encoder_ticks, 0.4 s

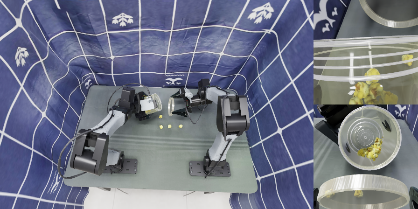R joints 4 104 60 -41 -72 -85, 300 -47 123, -4 95 -31, 100 5 1, 94. L joints -13 71 33 -7 27 58, 300 85 109, 52 -58 -63, -85 -30 -43, 94. Camera -189 41 947, 51 0 -86, 3 -100 1
2097,3235,2733,1583,1228,1080,94,1901,2861,2428,1968,2353,2705,94

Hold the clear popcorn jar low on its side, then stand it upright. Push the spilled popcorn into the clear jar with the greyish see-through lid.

2095,3200,2688,1625,1212,1101,84,1915,2919,2634,1649,2351,2825,83
